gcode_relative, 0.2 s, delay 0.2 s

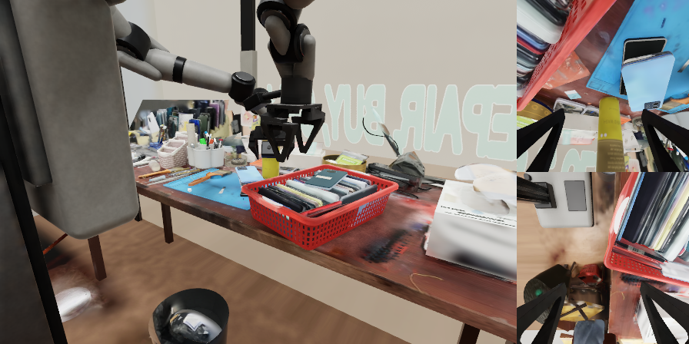R 297 -175 224, -2 1 -100, 100 1 -2, 89. L 541 30 134, 37 18 -91, -48 87 -2, 89. Camera -165 -428 349, 77 56 -30, 59 -81 0

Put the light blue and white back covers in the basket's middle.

T2 G91 G1 X-0.4 Y11.8 Z-1.3 A-0.3 B0.1 C2.1 S89.5
